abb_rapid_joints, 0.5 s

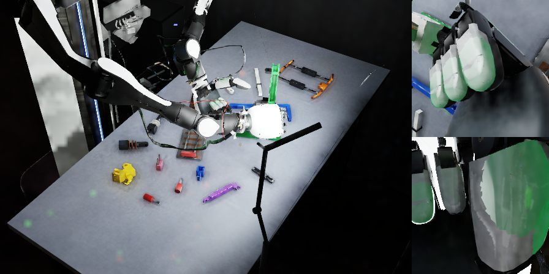R joints -25 -109 123 -33 30 11, 556 112 93, -31 91 -27, -93 -35 -13, 15, tips 34 92 71, 35 52 75, 22 75 8, 38 73 -4, 53 71 -16. L joints 26 -80 54 50 53 146, 484 93 112, 87 48 -4, 10 -26 -96, 95, tips 20 -133 80, 21 -12 85, 19 -74 16, 36 -73 4, 52 -73 -7. Camera 999 -866 1044, -40 59 -70, 83 56 0
T_ROB_R: MoveAbsJ [-25.3,-108.9,123.2,-32.9,29.7,11.0], vmax, fine, tool0;
T_ROB_R: g_MoveTo 15.5;
T_ROB_R: Set_thumb [34.5,92.0,70.8];
T_ROB_R: Set_index [34.7,51.5,75.5];
T_ROB_R: Set_middle [21.8,75.0,8.3];
T_ROB_R: Set_ring [38.1,72.6,-4.4];
T_ROB_R: Set_little [53.3,70.8,-16.1];
T_ROB_L: MoveAbsJ [26.0,-79.7,53.8,50.3,53.2,145.7], vmax, fine, tool0;
T_ROB_L: g_MoveTo 95.0;
T_ROB_L: Set_thumb [20.0,-132.8,80.2];
T_ROB_L: Set_index [21.1,-12.2,84.8];
T_ROB_L: Set_middle [19.1,-73.8,16.0];
T_ROB_L: Set_ring [35.5,-73.3,4.2];
T_ROB_L: Set_little [51.8,-73.2,-7.4];

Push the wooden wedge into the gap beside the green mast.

T_ROB_R: MoveAbsJ [-24.2,-109.6,124.5,-40.0,26.6,19.2], vmax, fine, tool0;
T_ROB_R: g_MoveTo 0.0;
T_ROB_R: Set_thumb [34.5,92.2,70.8];
T_ROB_R: Set_index [34.7,51.4,75.5];
